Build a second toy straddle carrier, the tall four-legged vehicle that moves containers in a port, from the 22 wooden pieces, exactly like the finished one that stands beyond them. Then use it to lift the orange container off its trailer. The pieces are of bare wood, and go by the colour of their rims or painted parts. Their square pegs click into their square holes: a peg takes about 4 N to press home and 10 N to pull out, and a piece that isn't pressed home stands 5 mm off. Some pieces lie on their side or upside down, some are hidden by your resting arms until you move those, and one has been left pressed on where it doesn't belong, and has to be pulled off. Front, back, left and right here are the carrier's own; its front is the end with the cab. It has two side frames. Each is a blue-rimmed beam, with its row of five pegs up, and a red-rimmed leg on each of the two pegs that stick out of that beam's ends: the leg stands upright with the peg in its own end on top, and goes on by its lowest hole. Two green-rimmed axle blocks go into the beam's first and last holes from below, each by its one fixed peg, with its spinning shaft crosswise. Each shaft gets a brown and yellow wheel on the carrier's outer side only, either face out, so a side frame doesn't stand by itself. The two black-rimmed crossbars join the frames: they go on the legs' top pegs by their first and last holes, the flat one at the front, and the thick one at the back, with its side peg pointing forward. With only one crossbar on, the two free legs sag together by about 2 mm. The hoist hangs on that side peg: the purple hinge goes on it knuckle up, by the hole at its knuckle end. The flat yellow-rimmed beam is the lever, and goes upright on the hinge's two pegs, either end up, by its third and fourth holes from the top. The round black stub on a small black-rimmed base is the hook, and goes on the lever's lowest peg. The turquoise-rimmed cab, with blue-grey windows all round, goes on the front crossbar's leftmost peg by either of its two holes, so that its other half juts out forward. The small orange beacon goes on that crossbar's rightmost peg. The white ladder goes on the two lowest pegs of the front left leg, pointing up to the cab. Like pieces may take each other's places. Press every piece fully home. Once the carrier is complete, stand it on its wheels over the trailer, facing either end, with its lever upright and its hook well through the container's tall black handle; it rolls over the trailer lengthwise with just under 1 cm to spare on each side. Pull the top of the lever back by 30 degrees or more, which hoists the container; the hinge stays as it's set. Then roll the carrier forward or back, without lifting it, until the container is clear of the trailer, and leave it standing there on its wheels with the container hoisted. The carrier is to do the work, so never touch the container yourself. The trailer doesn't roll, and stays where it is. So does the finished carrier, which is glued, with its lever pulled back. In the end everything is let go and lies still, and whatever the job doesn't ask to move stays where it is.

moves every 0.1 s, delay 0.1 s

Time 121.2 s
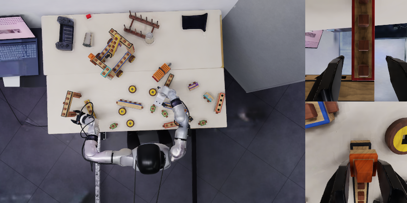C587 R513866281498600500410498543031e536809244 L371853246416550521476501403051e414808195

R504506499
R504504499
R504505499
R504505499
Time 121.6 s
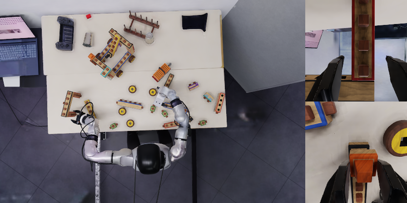C587 R513866281498600500410498543031e536809244 L371853246416550521476501403051e414808195

R505506500
R504506499
R504506499
R504506499
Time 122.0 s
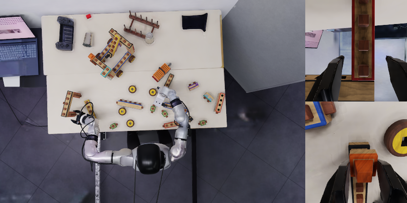C587 R513867281498600500410498543031e536810244 L371853246416550521476501403051e414808195

R504506499
R503506499
R503507499
R503508499
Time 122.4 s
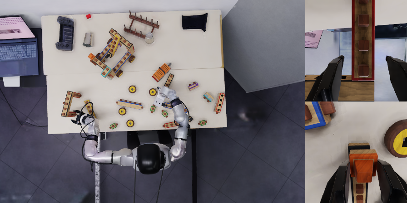C587 R513868281498600500410498543031e536810244 L371853246416550521476501403051e414808195

R504506499
R504505498
R504506498
R505506498
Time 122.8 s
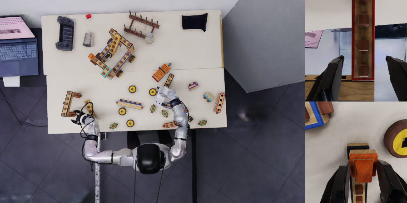C587 R513868281498600501410498543031e535810244 L371853246416550521476501403051e414808195

R505505498
R504505497
R504505497
R504505498
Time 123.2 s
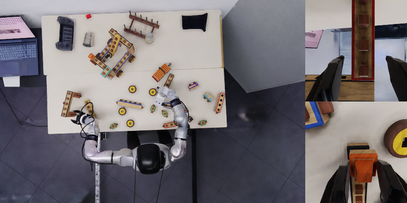C587 R513868282498600501410497543031e536810244 L371853246416550521476501403051e414808195

R504505498
R504505498
R504505497
R504505497
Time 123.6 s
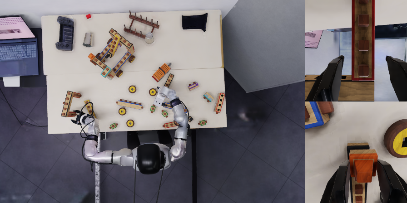C587 R513868282498600501410497543031e536810244 L371853246416550521476501403051e414808195

R503505497
R504505498
R504505498
R504501497
